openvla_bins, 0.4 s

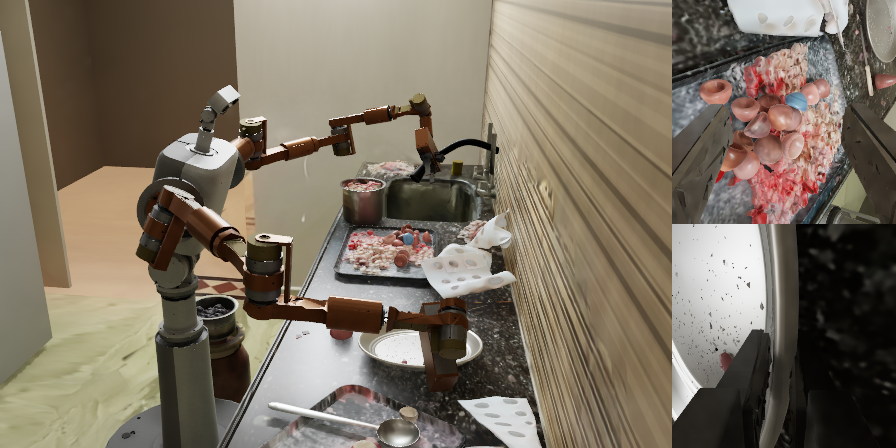R 195 303 1379, -4 55 83, 9 83 -55, 6. L 320 -163 2209, -1 84 -54, -39 -50 -77, 38. Camera 817, 0 -94 -34

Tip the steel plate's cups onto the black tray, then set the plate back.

129 142 133 117 129 127 0 128 128 128 128 128 128 115
